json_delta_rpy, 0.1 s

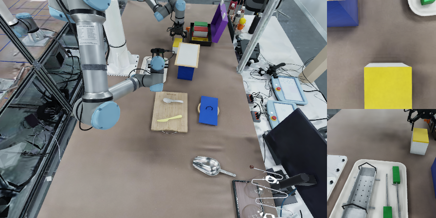R 323 -197 176, -7 70 -71, 100 9 -1, 45. L 461 253 92, 0 0 -100, -99 15 0, 87. Camera 419 -1121 994, -3 57 -82, 100 7 1

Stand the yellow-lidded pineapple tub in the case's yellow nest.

{"left": {"position": {"x": 0.1, "y": -0.1, "z": -2.3}}}
